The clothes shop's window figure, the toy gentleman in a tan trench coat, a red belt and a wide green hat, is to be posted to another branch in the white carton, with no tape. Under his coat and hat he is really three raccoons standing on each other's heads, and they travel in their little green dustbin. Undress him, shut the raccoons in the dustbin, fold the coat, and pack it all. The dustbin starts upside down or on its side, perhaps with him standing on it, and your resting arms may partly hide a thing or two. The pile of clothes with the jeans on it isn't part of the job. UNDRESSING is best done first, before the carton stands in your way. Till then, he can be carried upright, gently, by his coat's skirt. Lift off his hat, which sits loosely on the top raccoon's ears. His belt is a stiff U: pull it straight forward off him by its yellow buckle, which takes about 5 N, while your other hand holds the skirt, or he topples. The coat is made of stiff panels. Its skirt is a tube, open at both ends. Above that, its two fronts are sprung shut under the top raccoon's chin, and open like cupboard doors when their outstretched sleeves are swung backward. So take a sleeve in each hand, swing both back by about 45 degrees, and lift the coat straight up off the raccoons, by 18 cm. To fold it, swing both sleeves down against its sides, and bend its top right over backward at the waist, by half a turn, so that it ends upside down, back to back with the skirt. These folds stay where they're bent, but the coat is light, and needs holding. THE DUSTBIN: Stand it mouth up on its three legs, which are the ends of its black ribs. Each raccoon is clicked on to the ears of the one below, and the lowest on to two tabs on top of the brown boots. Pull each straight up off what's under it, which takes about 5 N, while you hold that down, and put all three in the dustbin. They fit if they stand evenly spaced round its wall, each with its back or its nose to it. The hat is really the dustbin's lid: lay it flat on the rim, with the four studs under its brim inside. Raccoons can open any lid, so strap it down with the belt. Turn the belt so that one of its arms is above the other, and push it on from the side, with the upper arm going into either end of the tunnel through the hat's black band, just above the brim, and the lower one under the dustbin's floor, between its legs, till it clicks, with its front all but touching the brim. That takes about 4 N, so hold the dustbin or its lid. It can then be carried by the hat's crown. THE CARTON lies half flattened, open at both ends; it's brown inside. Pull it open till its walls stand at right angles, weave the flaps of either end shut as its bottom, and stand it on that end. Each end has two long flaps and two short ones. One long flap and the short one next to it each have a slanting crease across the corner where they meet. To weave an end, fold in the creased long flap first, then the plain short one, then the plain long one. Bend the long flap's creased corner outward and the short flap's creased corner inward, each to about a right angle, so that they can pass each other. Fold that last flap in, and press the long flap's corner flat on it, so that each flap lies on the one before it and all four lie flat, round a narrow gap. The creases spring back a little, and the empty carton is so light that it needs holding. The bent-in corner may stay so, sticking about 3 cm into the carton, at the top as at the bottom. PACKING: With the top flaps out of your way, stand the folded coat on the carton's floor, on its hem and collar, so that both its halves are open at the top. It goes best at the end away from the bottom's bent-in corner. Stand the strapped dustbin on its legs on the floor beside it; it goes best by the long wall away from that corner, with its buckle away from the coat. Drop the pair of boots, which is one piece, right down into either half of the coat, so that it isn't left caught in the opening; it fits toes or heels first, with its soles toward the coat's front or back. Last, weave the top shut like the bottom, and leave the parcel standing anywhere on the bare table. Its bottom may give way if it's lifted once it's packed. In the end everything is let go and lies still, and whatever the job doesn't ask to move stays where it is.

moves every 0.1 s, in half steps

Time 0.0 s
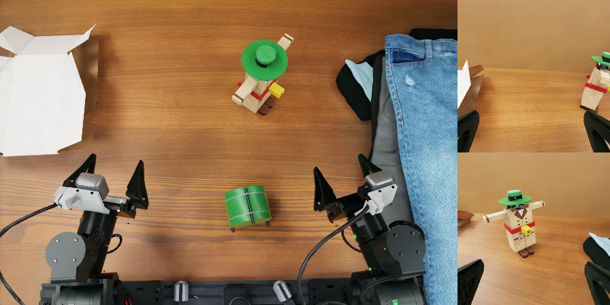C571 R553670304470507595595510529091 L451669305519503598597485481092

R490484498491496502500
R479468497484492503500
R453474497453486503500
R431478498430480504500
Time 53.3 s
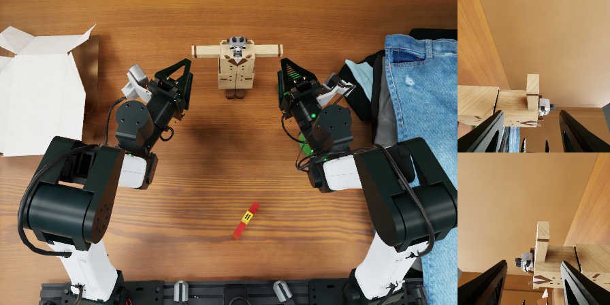C571 R530676359461499592502600502049 L482678359549501587498400502049

R500518503495502504500 L503496497504502505500
R500510503495502504500 L503494497505500503500
R501504502 L502492499505500503500
R501504502 L502492499505500503500
R500504500 L502492499505500503500
R498504501 L502492499505500503500
R498504501 L502492499505500503500
R498504501 L502492499505500503500
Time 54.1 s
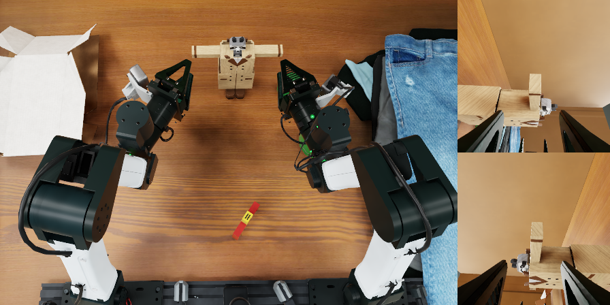C571 R530677359461500592502600501049 L482679359550501587498400502049

R500504500 L502492499505500503500
R500504500 L502494499
L502496499
L502496499
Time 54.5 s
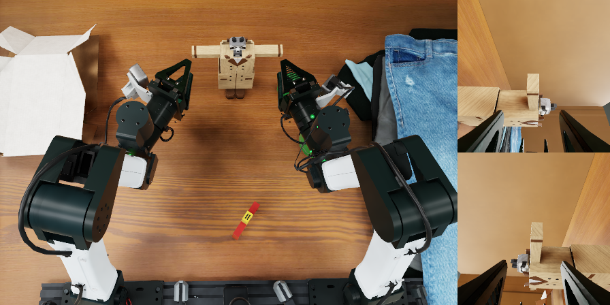C571 R530677359462500592502600501049 L482678359550500587500400501049

R500504500 L502496499
L502496499
L502496499
hold
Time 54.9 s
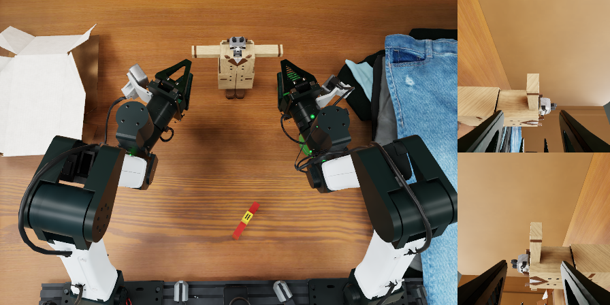C571 R530677359462500592500600500049 L482678359550500587500400500049

hold
L502496499
hold
L501496502
L501496502
L501496502
L501496502
R492484515506496501500 L516480513506502498500
R482468528510494502500 L530464527510502497500
R472464542510490502500 L533464543510500497500
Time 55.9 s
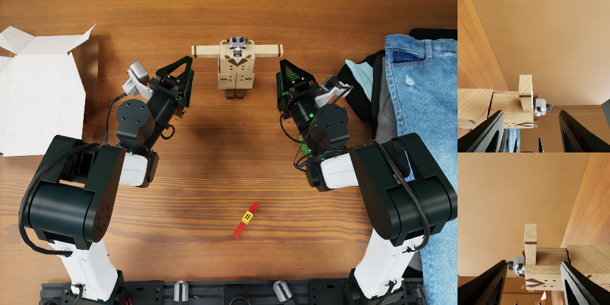C571 R530678361462501592500600499049 L484675360550497586499400497049

R464460551513488503500 L537478550506498498500
R464468551510488502500 L532500551
R464476548507490502500 L531506552
R472476542507494502500 L526500546
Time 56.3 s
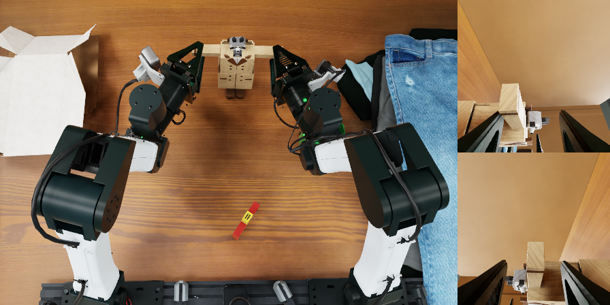C571 R527677368460500592500600500049 L488674367550496586499400496049

R480470538510498502500 L523498540500498500500
R487472529510498502500 L517498530
R491474523507500502500 L514500523
R498492510503500500500 L502520509494500499500
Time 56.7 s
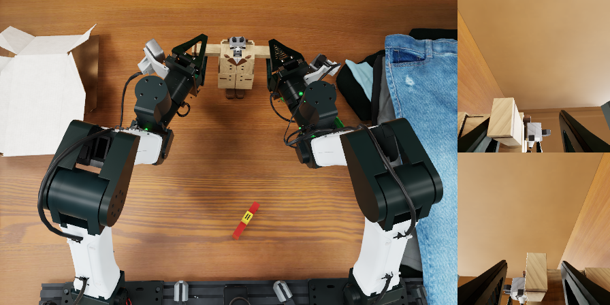C571 R525677371459499591500600501049 L491674371550495586499400495049

R503506500497502500500 L489536499490502503500
R503506500 L490534498490502503500
R503504500 L495530497491502502500
L496522501493502501500
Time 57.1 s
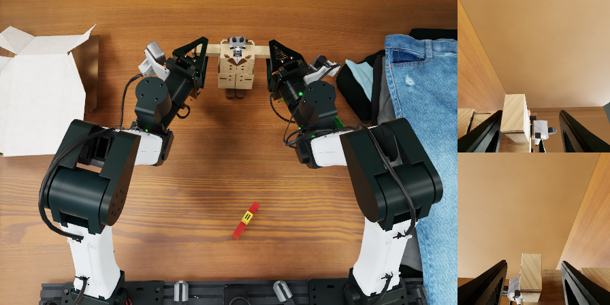C571 R525678371460500592500600500049 L491675370551497586499400497049

L494522502493500501500
L494520502493500501500
L494520502493500501500
L494522502493500501500
L494520502
L494520502
L494520502
L494520502
L494516502
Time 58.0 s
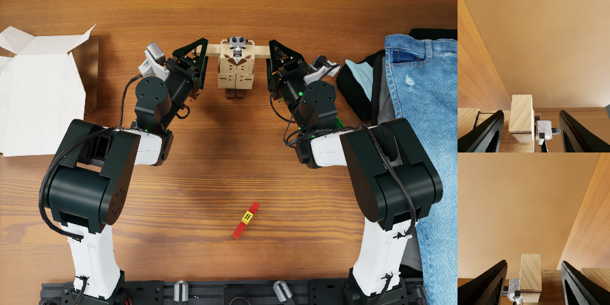C571 R525678371460501592500600499049 L491677370551498586500400498049

L496512501
L497506500
hold
L500504500
L500504500
L500504500
L500504500
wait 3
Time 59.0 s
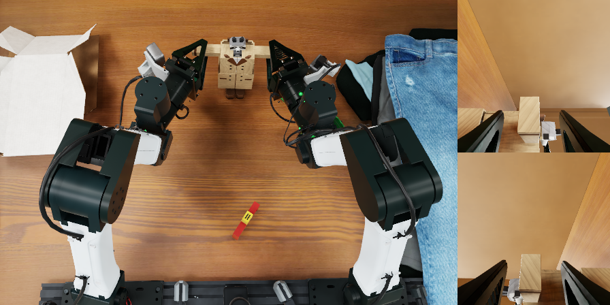C571 R525678371460501592500600499049 L490678371551500586500400500049

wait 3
R500500500502500499495 L499500498500500500495
R500500500502500499495 L499500498500500500495
R500498500500500500490 L500500500500500500490
R500496500502500499490 L500500500502500499490
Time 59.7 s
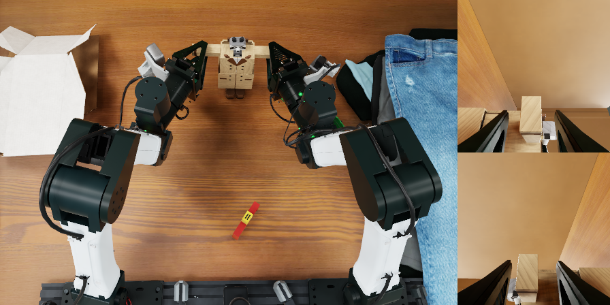C571 R525679371460501592500600499041 L490678370551500586500400500041

R499496498502500499490 L498498501502500499490
R500496500502500499490 L500498500502500499490
R500496500502500499490 L500494500502500499490
R500494500502500499490 L500492500502500499490
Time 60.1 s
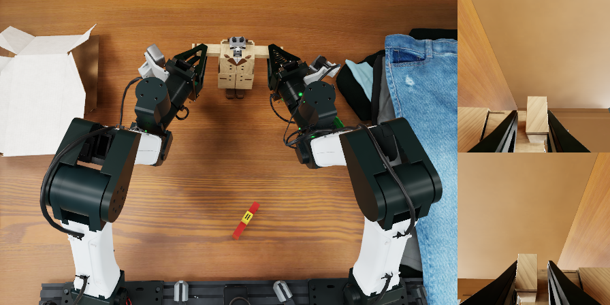C571 R525679371460501592500600499025 L490679370551501586500400501025

R500494500503500500490 L500492500502500499490
R500494500503500500490 L500492500502500499490
R499494498502498499491 L500492500503500500491
R499500498499498498493 L500494500503500500493
